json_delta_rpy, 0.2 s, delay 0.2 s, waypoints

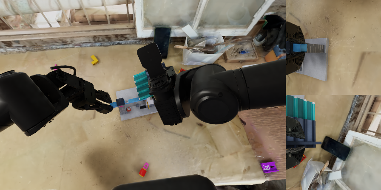R 466 -75 228, 74 -12 -67, 17 -92 34, 19. L 389 125 126, 6 -48 -88, 98 18 -4, 18. Camera 164 16 718, 40 -3 -91, -7 -100 0

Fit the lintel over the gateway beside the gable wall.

{"right": {"position": {"x": 0.9, "y": -0.5, "z": -0.1}, "rotation": {"roll": 0.0, "pitch": -0.2, "yaw": -0.1}}, "left": {"position": {"x": -0.3, "y": -3.8, "z": 0.1}, "rotation": {"roll": -0.1, "pitch": -0.2, "yaw": -0.1}, "grip": 0.15}}
